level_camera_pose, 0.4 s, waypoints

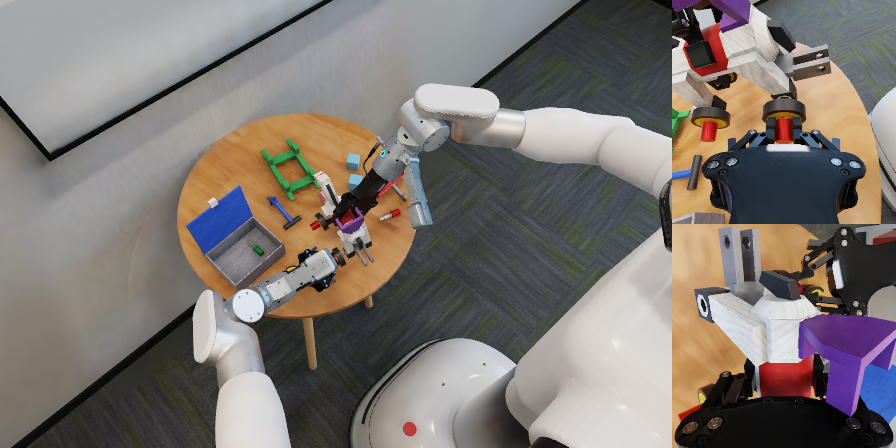R 24 803 482, -52 80 -30, -70 -60 -39, 40. L -8 863 409, 63 49 61, 50 34 -79, 16. Camera 932, 0 86 50, 100 0 0
R506701371448580470430440461040 L498716352563549561550534421016

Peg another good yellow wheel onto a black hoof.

R506701370448580470430440461000 L501715354563549561550534421000
